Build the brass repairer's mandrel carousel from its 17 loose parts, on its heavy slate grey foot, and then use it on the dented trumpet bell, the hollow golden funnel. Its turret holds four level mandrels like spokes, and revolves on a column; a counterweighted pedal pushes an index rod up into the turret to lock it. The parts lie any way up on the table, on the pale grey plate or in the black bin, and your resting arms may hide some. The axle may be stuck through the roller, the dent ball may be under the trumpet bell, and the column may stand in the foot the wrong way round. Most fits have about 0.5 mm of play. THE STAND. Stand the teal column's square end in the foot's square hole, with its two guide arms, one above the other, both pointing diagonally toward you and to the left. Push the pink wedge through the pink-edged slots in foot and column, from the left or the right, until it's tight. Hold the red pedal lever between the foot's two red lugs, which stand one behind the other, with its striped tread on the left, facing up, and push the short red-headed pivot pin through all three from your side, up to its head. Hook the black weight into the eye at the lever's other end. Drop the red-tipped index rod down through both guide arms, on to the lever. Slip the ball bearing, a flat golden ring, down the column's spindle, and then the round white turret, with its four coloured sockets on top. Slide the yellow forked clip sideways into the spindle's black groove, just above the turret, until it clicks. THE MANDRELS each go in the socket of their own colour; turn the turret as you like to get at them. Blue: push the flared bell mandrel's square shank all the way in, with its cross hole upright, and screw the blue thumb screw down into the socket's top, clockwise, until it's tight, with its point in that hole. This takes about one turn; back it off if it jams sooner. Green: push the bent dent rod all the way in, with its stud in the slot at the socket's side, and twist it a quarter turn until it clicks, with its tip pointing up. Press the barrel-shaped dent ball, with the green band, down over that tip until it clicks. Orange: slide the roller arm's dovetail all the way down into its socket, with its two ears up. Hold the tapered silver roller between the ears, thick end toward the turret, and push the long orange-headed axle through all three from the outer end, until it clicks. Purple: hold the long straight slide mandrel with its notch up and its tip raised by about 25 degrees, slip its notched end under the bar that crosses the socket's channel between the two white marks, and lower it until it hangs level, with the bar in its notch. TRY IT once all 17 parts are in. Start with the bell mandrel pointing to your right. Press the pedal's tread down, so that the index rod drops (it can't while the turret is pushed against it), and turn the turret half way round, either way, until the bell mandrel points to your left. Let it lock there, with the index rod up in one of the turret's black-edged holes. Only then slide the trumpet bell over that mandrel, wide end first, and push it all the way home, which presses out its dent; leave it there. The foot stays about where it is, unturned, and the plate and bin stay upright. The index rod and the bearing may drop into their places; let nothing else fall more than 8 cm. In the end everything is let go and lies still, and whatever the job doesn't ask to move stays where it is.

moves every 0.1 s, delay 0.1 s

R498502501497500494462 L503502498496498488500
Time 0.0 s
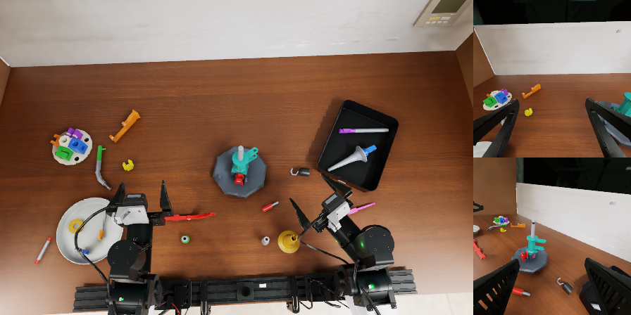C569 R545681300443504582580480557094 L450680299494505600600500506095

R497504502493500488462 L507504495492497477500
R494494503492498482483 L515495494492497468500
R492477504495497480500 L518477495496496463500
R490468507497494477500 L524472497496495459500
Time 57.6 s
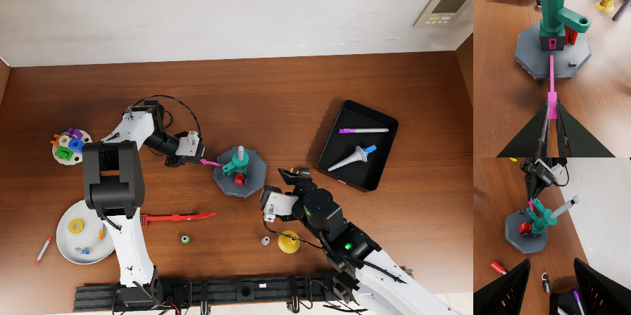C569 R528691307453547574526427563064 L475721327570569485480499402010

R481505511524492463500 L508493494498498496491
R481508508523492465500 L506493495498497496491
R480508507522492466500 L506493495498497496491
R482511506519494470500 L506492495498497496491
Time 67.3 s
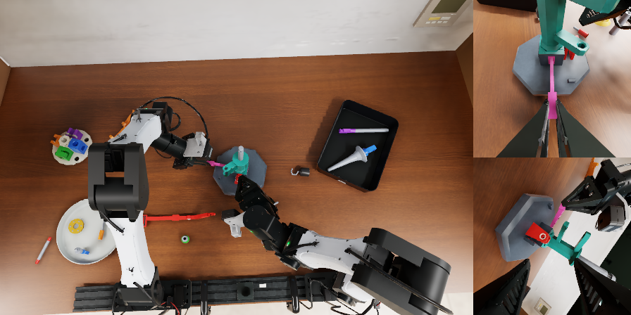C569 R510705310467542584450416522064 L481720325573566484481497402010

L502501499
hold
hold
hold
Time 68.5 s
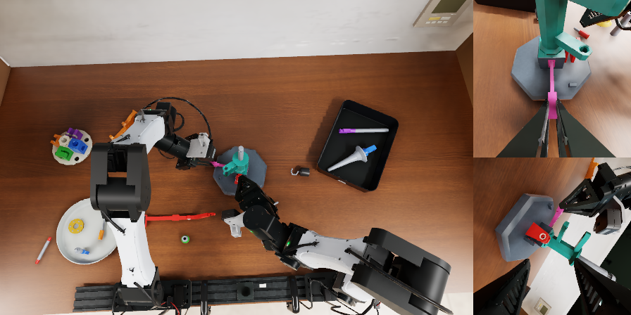C569 R510705310467542584450416522064 L483720325573566483481497402010

L513498497
L515498497
L515498496
L513498497
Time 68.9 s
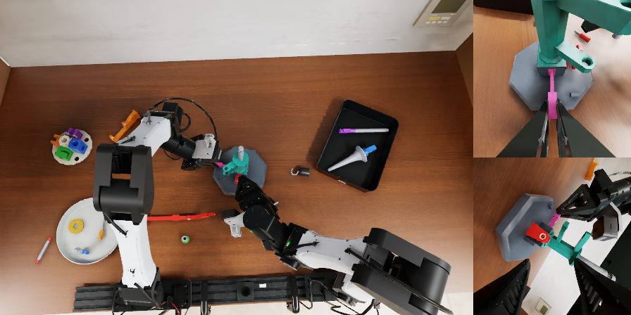C569 R510705310467542584450416522064 L488720324573566483480498402010

L511499497
L507499498
L507499498
L508499498
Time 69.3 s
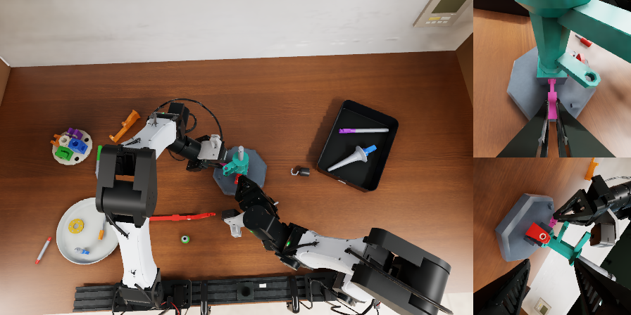C569 R510705310467542584450416522064 L491720323573566483480497402010

L509499498
L509500498
L506500498
L506500499
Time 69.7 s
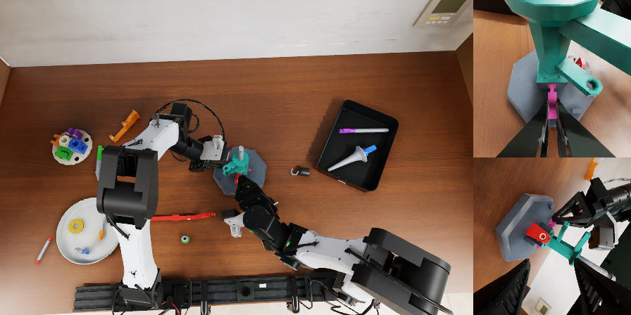C569 R510705310467542584450416522064 L493720323573566484481497402010

L506500499
L506500499
L506500499
L506500499
L505500499
L505500498
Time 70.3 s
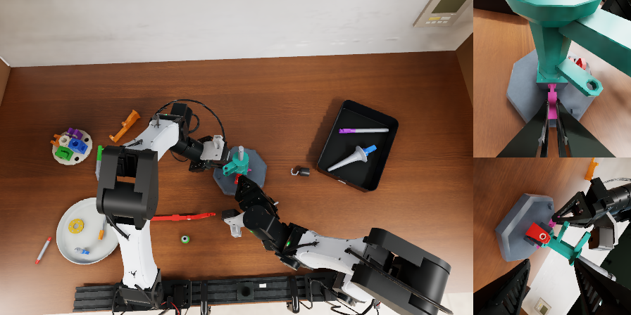C569 R510705310467542584450416522064 L493720323573567484481497402010

L505500499
L505500499
L505500498
L505500498
L505500498
L504501499500501498491
L503502499
L505502499
L507501498
L507501498
L506501498
L506501498
L506501498
L506501498
L506501498
L506501498
L506501499
L506501498
L506501498
L506501498
L506501498
L506501498
L505501499
L503501499
L503501499
L503501499
L504501500500501498522
L504501500500501498522
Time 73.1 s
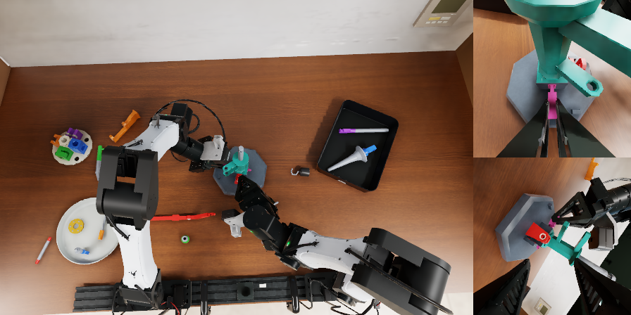C569 R510705310467542584450416522064 L493720323573567484481497402013

L502501500500500498516
L494502505
L492502505
L493502505
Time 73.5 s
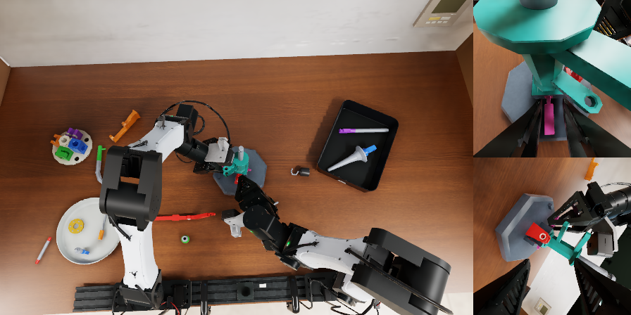C569 R510705310467542584450416522064 L496719321573565482478497402031

L494503504
L497503502
L499503501
L499502500
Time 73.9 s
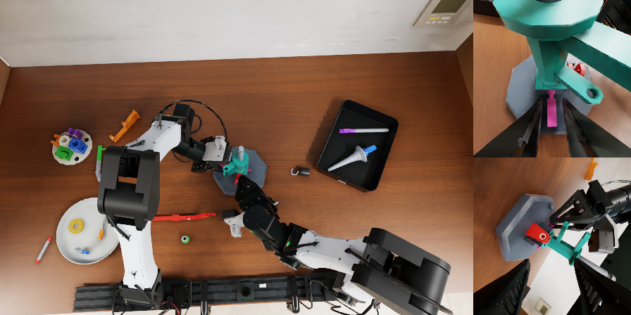C569 R510705310467542584450416522064 L495719322574565483480498402031

L499502500
L499502500
L499502500
L500502499
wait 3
R503500492494500499474 L486490498495499502500
R505500485489500498474 L471479495491497503500
R497480482489500507488 L462471505491489506500
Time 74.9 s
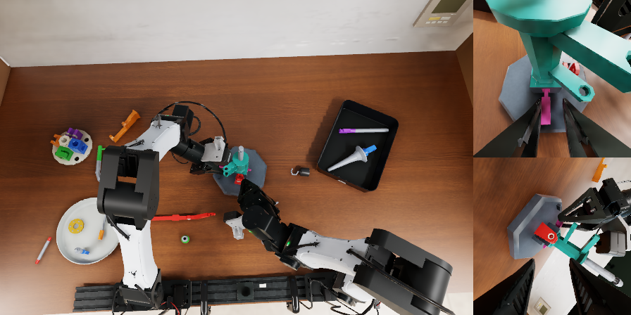C569 R513709308470550582444422527044 L493718320574565480481491402031

R486460484490501516500 L457469509490482509500
R484451483489502519500 L461471503486477512500
R485450481487503520500 L468467502485473514500
R488452480486505518500 L473469497483471514500
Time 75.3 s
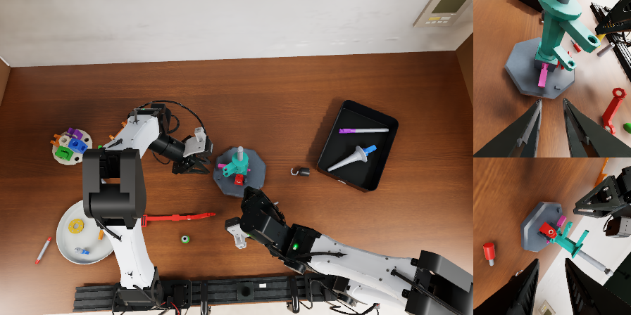C569 R513700301469559574446425537039 L480713319572566482501472404032

R490455479484507516500 L474475490479469514500
R492461480482509512500 L474481485476467514500
R493465481481511510500 L475484484475466514500
R493473484481513504500 L476484484476465514500
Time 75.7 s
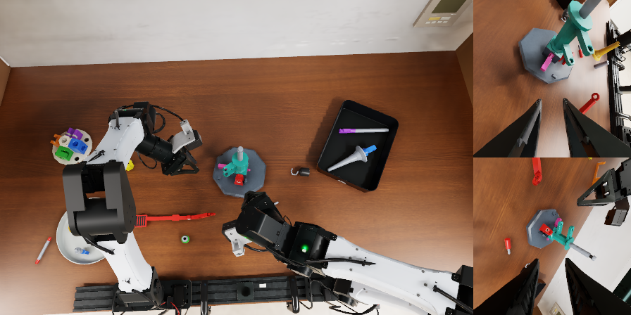C569 R513689294470571564452431554039 L473706316568572488534454418032

R493483486480515497500 L477485484477464514500
R492496490480516490500 L477486483477464513500
R491503494482517485500 L477487483477463513500
R493513499484516481500 L477489482477463512500
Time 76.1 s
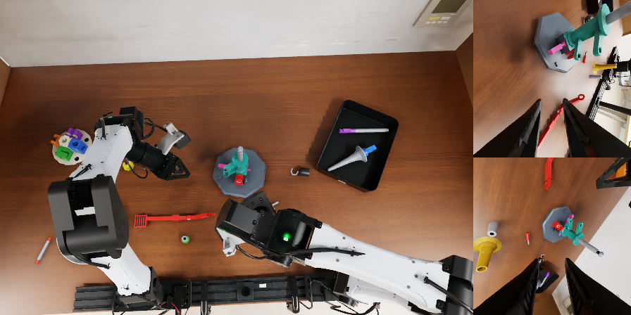C569 R514685290490586550452452573039 L467703312563577492564442449032

R495520503486515479500 L478489482478462512500
R497528506488513479500 L479490481479462512500
R498534508489512479500 L479491481479461512500
R501541511491510482500 L479492481479461512500
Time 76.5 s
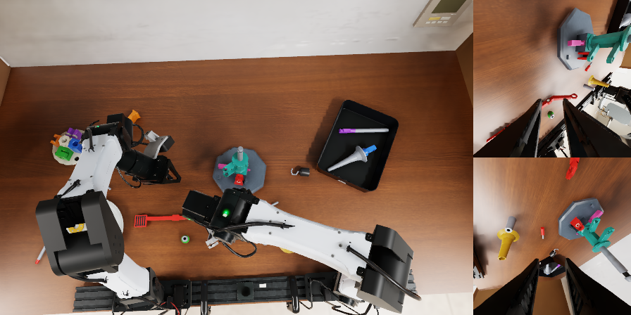C569 R512693289522591535451480585039 L462702307558582495581442491032

R504546513493509486500 L479493481479461512500
R510543512496506491500 L480494481480460512500
R511539511497505495500 L480495481481460512500
R521533505497504495500 L480495481482459512500
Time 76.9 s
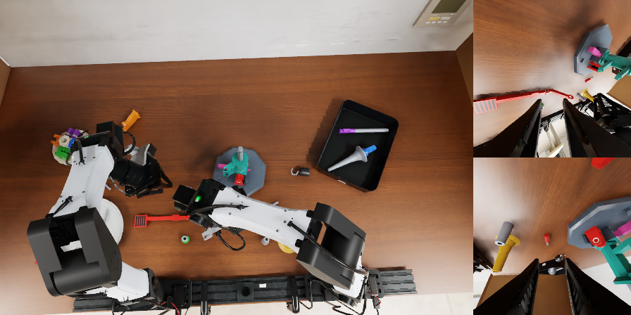C569 R512707293537589527455492589039 L457701302551586497581453535032

R530530501496503492500 L479496482482459512500
R525520499496502493500 L480498482483459511500
R517512500497501495500 L480499481483458511500
R510507501498500497500 L481500481484458511500
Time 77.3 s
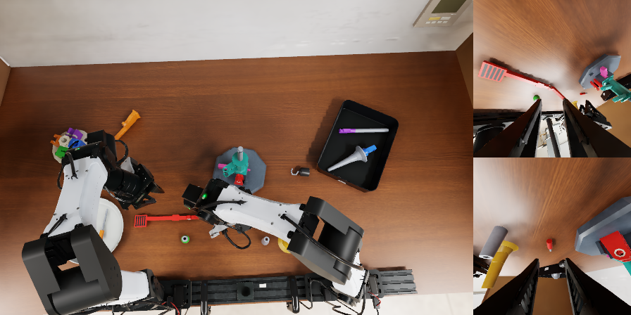C569 R517714293541588524458496590039 L453701298545589499562470572032

R510506501498500497500 L481500483485459511500
R510506501498501497500 L482501484487461511500
R510506501499501497500 L482503485488462511500
R508505500 L483504488491466510500
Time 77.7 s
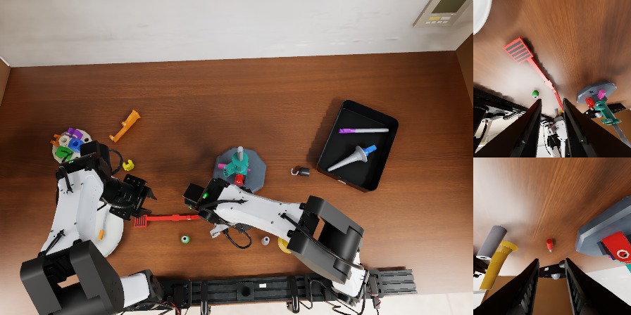C569 R518715294542588523458496591039 L448703293538592500530487594032

R505503500 L484505491493469510500
R502502501 L488509495495476509500
L492512497497481508500
L499517492496489505500
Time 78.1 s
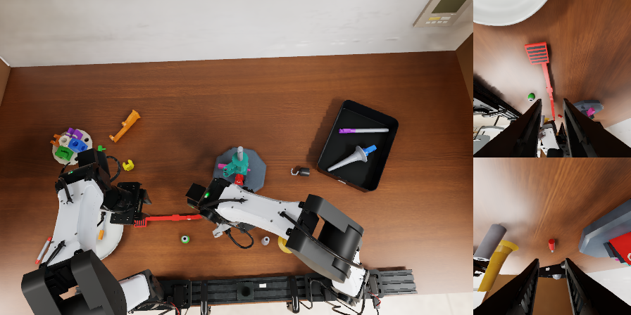C569 R520716294543587522458498591039 L445707291532595503503496600032

L505520488495495504500
L503512490496498503500
L500505494498499504500
L497501498499500504500
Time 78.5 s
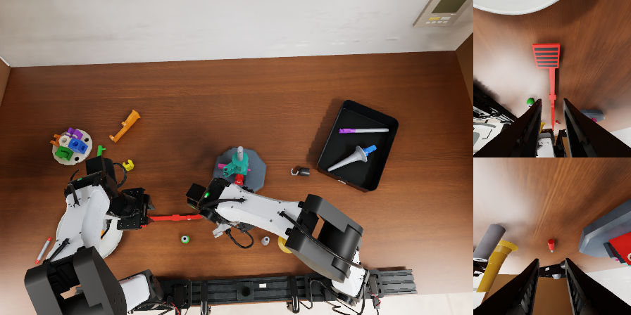C569 R520716294544587523458498591039 L446712289532595501496500600032

L497500498499500504500
L497500499500501504500
L497500499500501504500
L497500499500501503500
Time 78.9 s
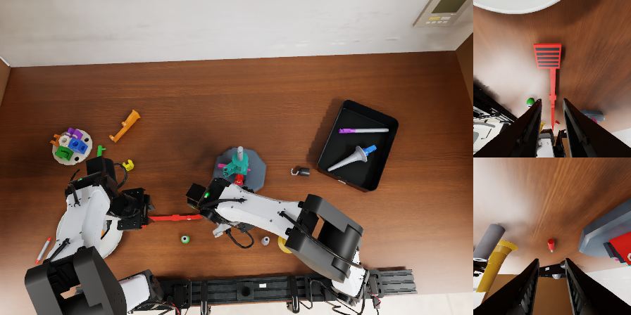C569 R520716294544587523458498591039 L446713289532595501495500600032

L498499500
hold
hold
hold
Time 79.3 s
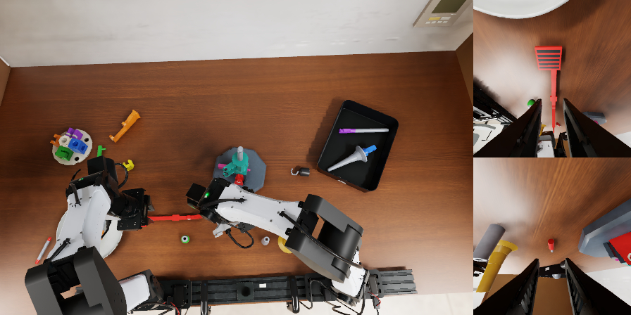C569 R520716294544587523458498591039 L446713288530595500496501600032

hold
hold
hold
hold
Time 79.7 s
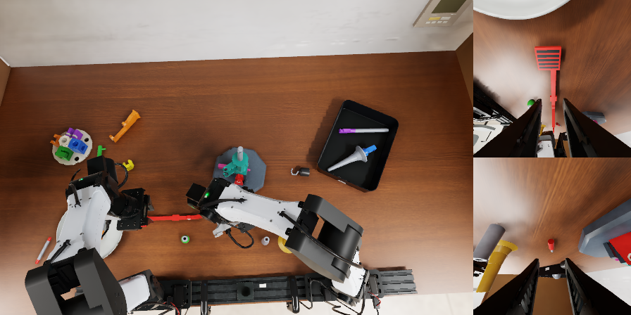C569 R520716294544587523458498591039 L446713289529596501496500600032

L501506501500499503500
L502512501501499505500
L503518499500499504500
L503519497498498502500
L503518497497498500500
